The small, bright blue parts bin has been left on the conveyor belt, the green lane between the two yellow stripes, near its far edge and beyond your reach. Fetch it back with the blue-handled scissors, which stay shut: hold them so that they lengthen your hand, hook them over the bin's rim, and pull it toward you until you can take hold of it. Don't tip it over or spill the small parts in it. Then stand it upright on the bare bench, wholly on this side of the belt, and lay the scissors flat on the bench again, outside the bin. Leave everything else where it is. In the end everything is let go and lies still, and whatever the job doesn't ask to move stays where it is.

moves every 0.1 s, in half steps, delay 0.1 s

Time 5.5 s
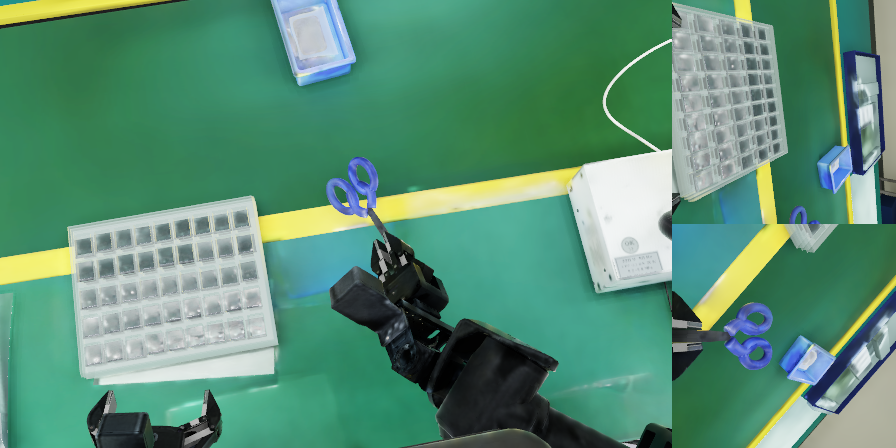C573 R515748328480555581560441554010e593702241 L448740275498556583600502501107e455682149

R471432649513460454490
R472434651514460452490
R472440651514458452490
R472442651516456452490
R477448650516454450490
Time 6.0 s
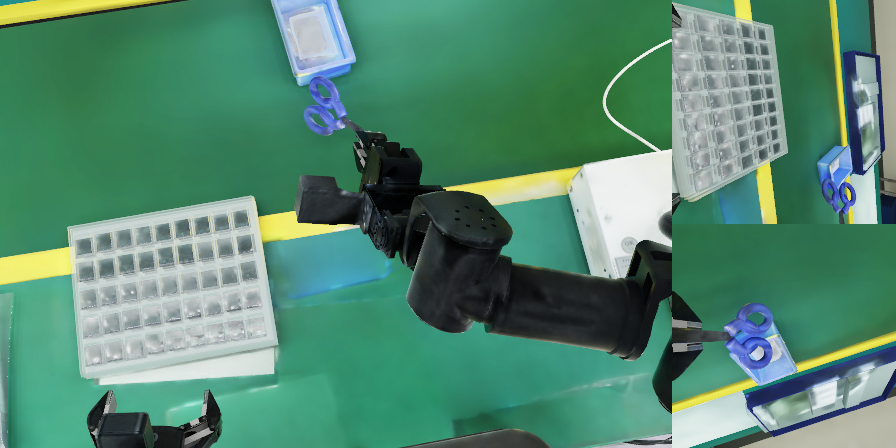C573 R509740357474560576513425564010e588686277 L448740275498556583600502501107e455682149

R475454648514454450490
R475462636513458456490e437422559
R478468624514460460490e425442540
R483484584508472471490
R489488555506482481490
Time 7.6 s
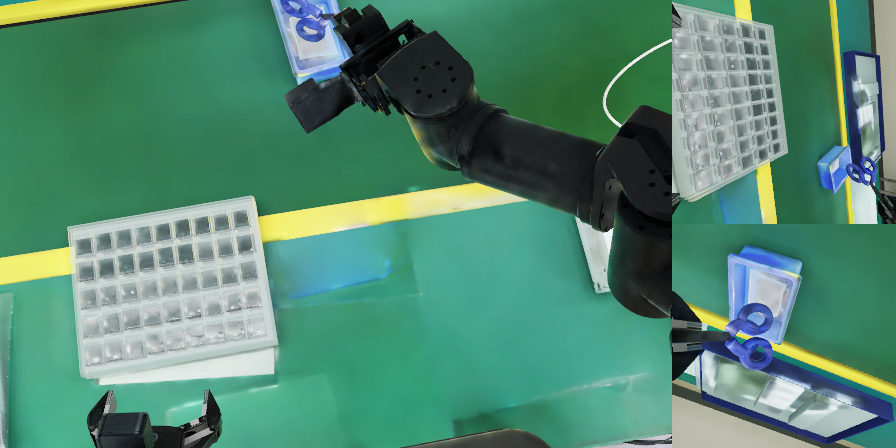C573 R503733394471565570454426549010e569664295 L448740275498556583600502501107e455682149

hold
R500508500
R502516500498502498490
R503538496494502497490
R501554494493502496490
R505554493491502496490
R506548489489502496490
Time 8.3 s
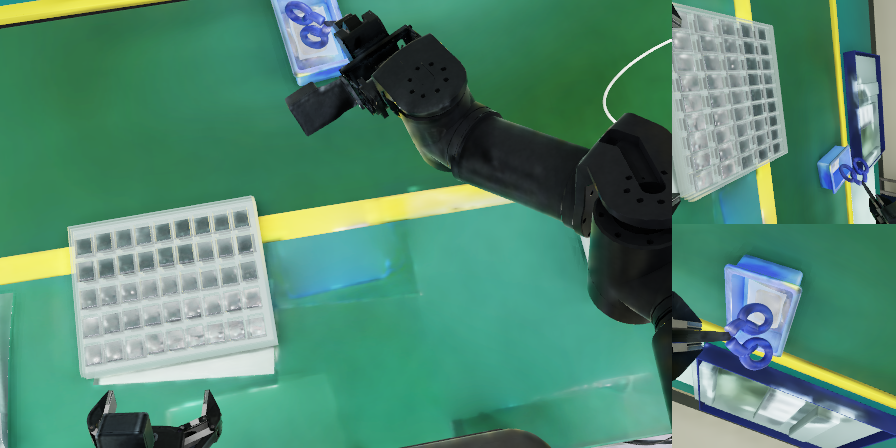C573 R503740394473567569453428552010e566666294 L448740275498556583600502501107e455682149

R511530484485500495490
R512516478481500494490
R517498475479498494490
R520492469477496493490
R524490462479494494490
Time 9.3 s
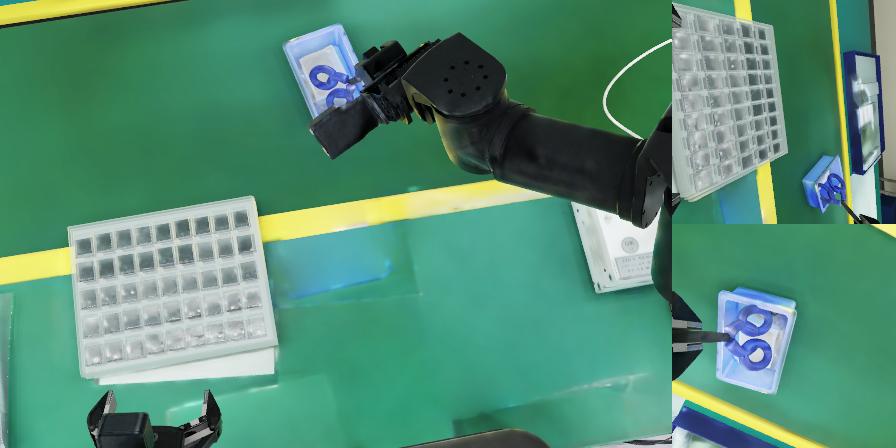C573 R512742377477585547445449566010e581662296 L448740275498556583600502501107e455682149

R526506430e565514480
R526508428e560516477
R526512432
R522510439
R517508456
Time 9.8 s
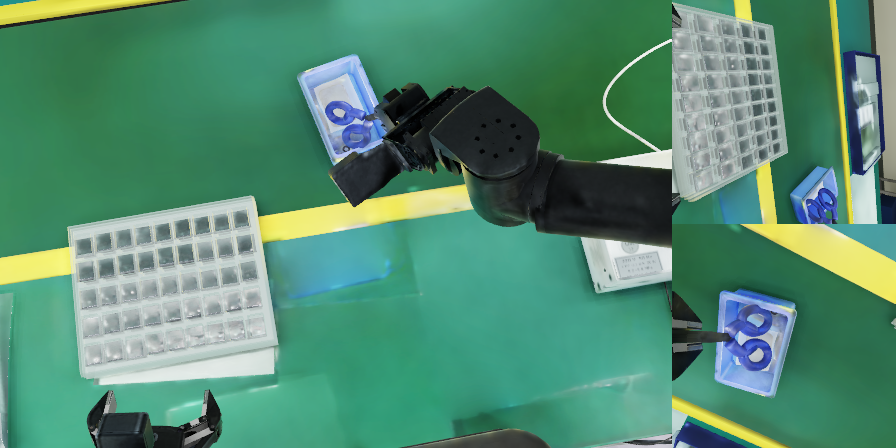C573 R518742362477585547445449566010e594663292 L448740275498556583600502501107e455682149

R512510468
R505508487
R500504502
R499504504
hold
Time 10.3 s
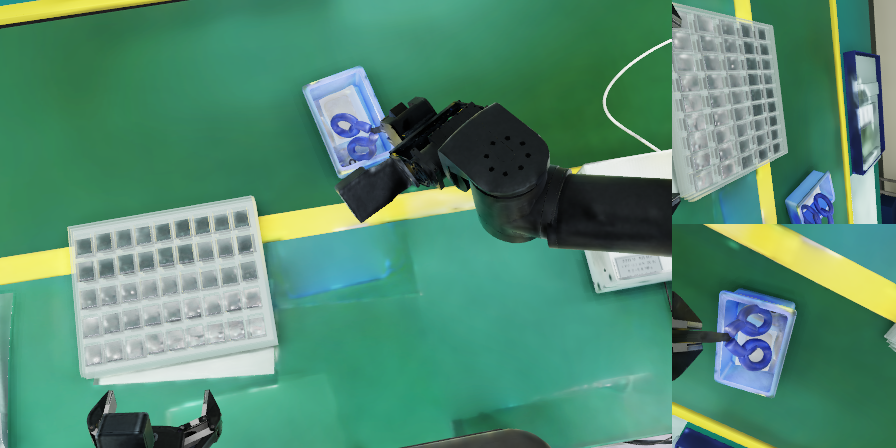C573 R519742359477585547444449566010e598663291 L448740275498556583600502501107e455682149

R500502498
R498502498
R498502498
R501502496
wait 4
R500492500
R500480502
R496454507
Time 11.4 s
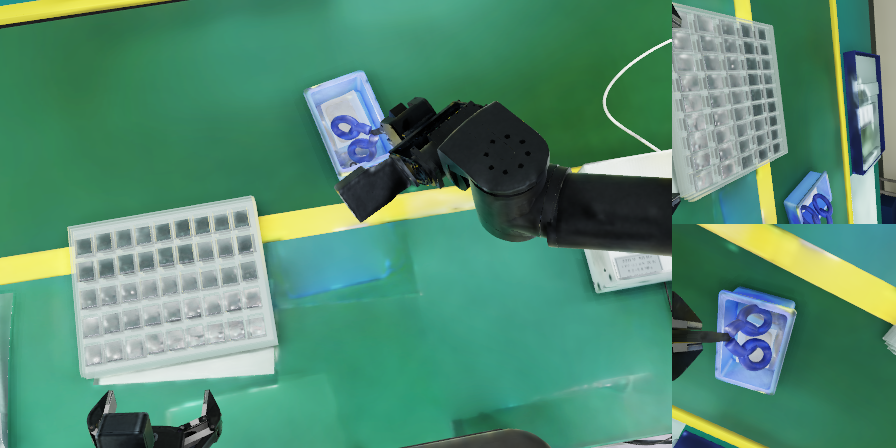C573 R519742358477586545444450567010e598663291 L448740275498556583600502501107e455682149

R495432513
R495426503505510507490
R498432487506520513490
R500464449503534525490
R503490423503546535490
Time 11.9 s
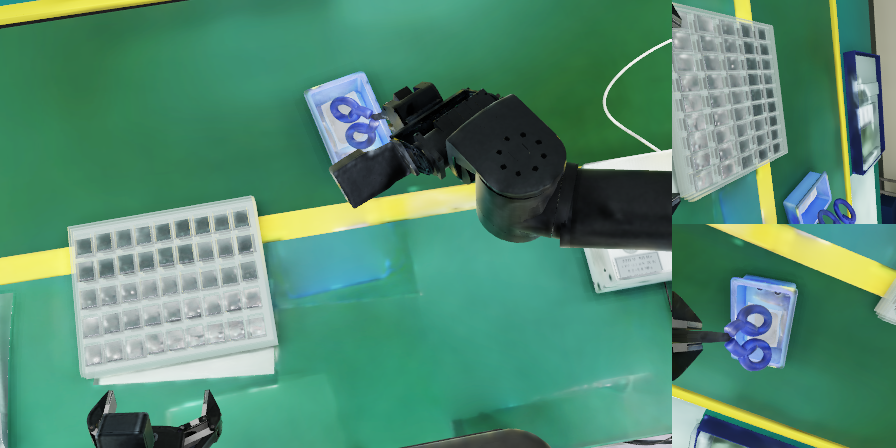C573 R519728356477584550456445571010e601662289 L448740275498556583600502501107e455682149

R502524396502550541490
R504538389501552545490
R503554380497554548490
R504562378496554552490
R506570377495552554490
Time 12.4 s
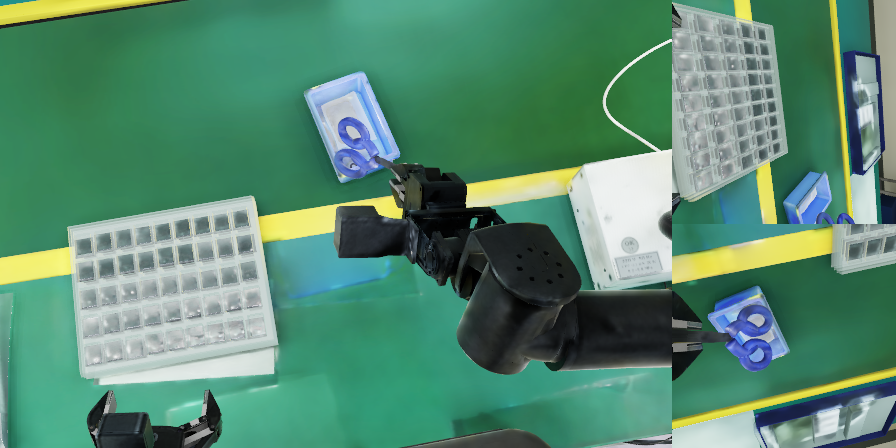C573 R520731335473570567515435574010e603685268 L448740275498556583600502501107e455682149

R512576376495552554490
R515584372495550556490
R520590369493550558490
R526600369493548558490e477478267
R526604370493546556490e479458315
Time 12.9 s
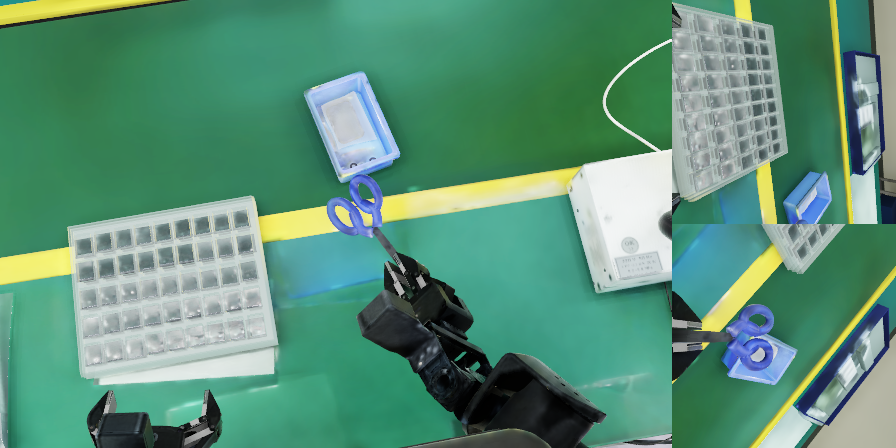C573 R520744309471552580572457554010e598703217 L448740275498556583600502501107e455682149

R525608372494540552490
R522608376495536546490
R520600396495528536490
R513594413493522527490e474502489
R507570446495516513490e484512511
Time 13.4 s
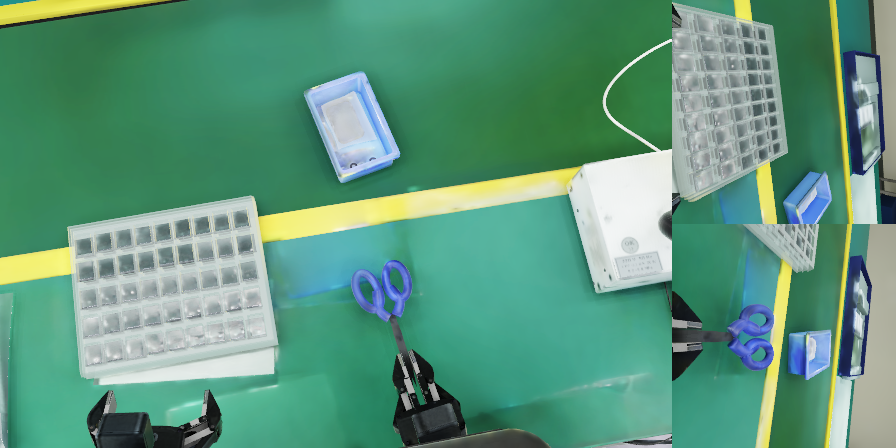C573 R524766283477542588596495528010e593696190 L448740275498556583600502501107e455682149

R498552471495508503490
R495524495
R498512500
R498504502e509506518
Re511506516
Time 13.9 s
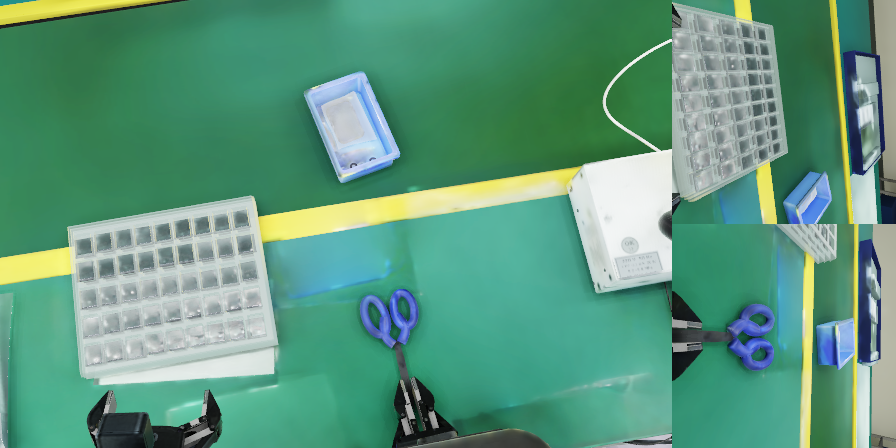C573 R525776277481544588598500521010e590698191 L448740275498556583600502501107e455682149

hold
hold
hold
hold
R500500502500500500518
R500500500500500500518
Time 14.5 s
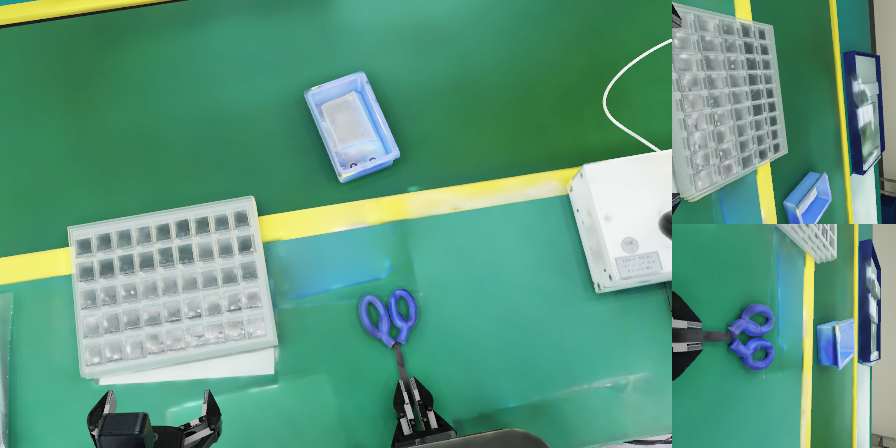C573 R525776277480543588598500522012e591699193 L448740275498556583600502501107e455682149

R500500500500500500515
R500500500500500500505
hold
hold
hold
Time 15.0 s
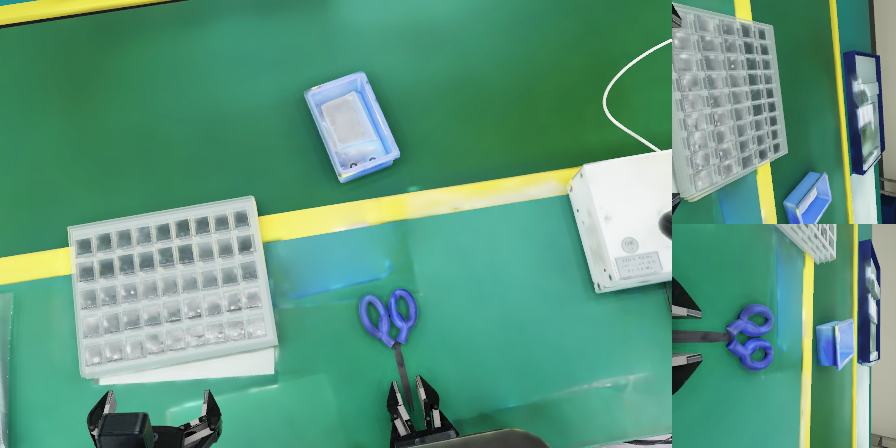C573 R525776277480543588598500522027e592699193 L448740275498556583600502501107e455682149

R502492502502498500500
R501484506
R497468526502496502500
R496458542502494502500e532500523
R499452577500494500500e531506539
R494450601498494500500
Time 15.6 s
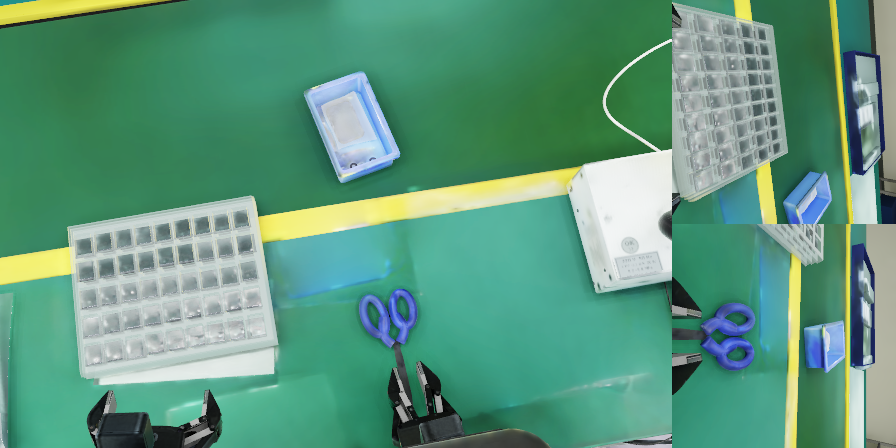C573 R524770285477544586597500526027e595699198 L448740275498556583600502501107e455682149

R494448625498496502508
R495454631494496501508
R495456638492496500508
R495456642490496500500
R496462644488496500500
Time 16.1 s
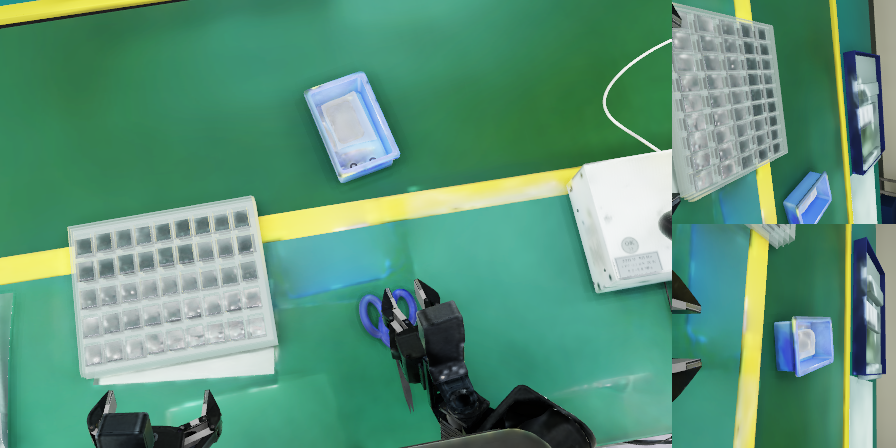C573 R523763311473553581595503530036e596703212 L448740275498556583600502501107e455682149

R494462646488496500500
R496470646486494499500
R494476644485494501500
R496480646484496499500
R494486644482496498500
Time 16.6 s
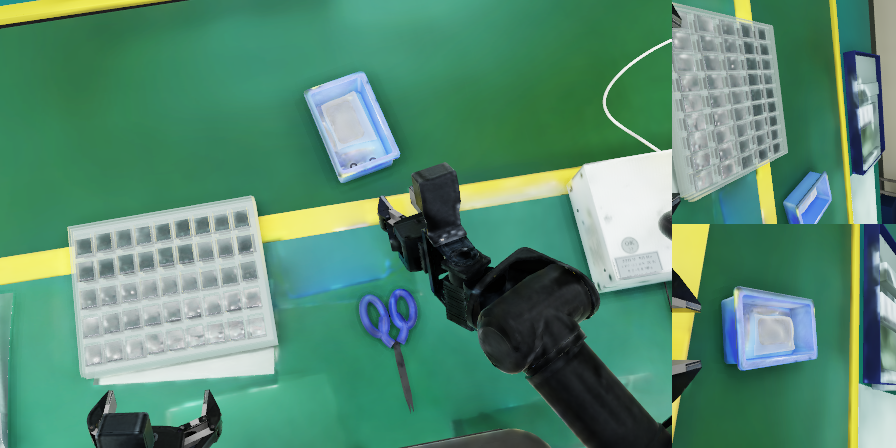C573 R521760342469566569594507535037e588705240 L448740275498556583600502501107e455682149

R494484633486496499500
R495486619490496500500
R494490582492496500500e476454589
R493492554e486462562
R499496528
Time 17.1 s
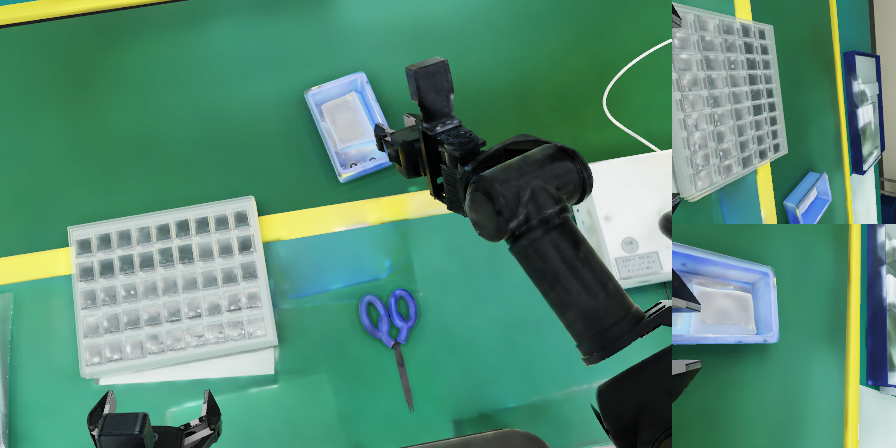C573 R520759369467573559592511537037e579697267 L448740275498556583600502501107e455682149

R500498510
hold
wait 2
R498506502
R495514505
R491530513498500500500
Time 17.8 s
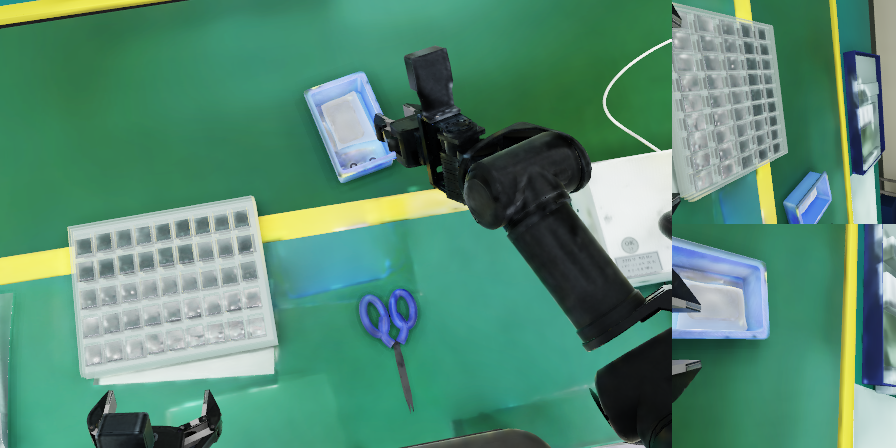C573 R520760371467573560592511537037e578694270 L448740275498556583600502501107e455682149

R484542517
R484546521498502500500
R482544521
R485530515
R488520510
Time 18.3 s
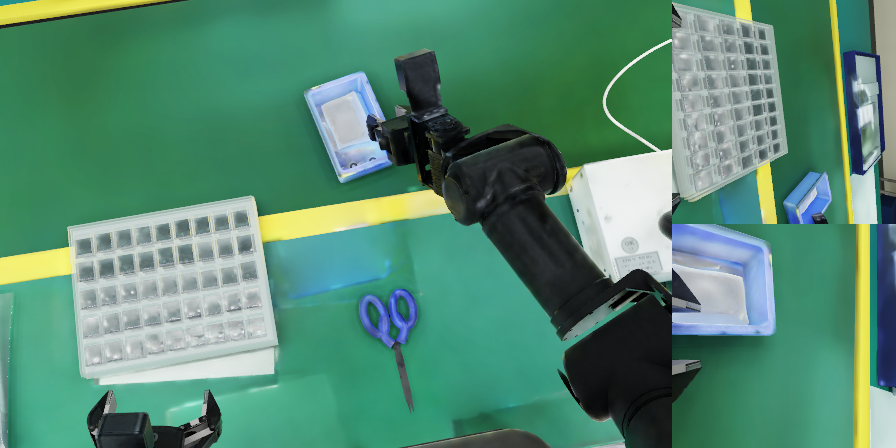C573 R518771375468574559593511536037e569691276 L448740275498556583600502501107e455682149

R493508507502502500462e493486515
R496502501500500500462e502492509
R506500501501498496475
R504500501500500500494
hold
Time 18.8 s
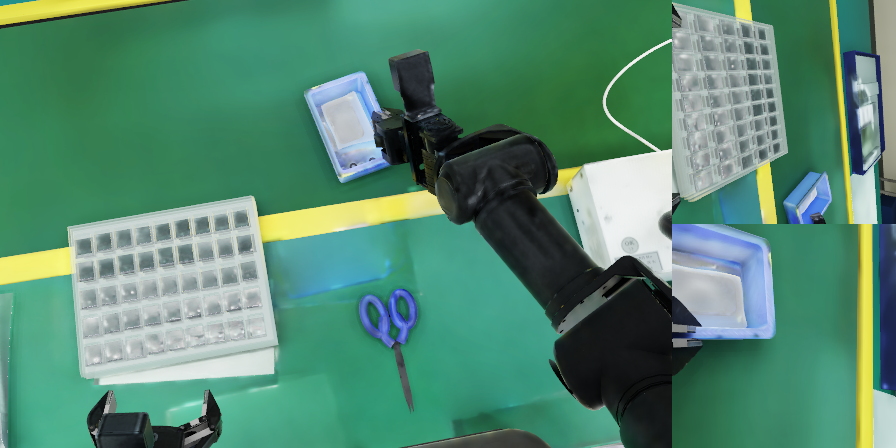C573 R517772376468574559593511536004e567689278 L448740275498556583600502501107e455682149

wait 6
R502492498
R503486496
R515474485
R524466472500502500496
R543464456500504500496
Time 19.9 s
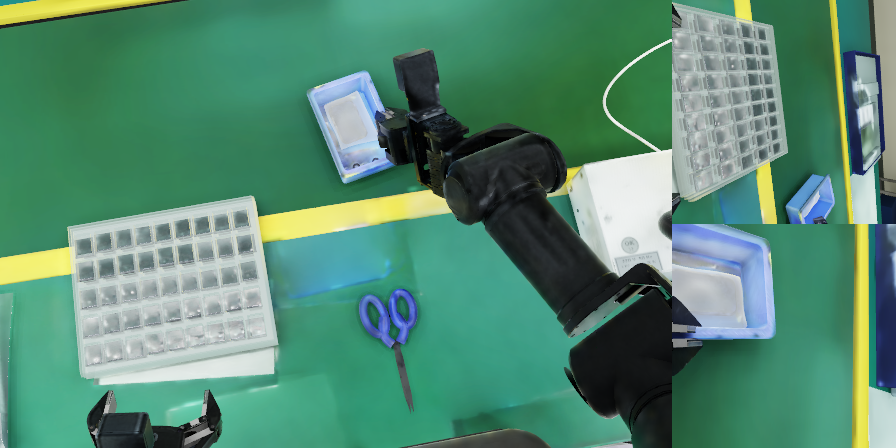C573 R520767373469574560593511535004e575692273 L448740275498556583600502501107e455682149

R553464439500504500496
R566474423500506500496e599526432
R572484414e597520423
R576496405498504498496
R574500403498506500496
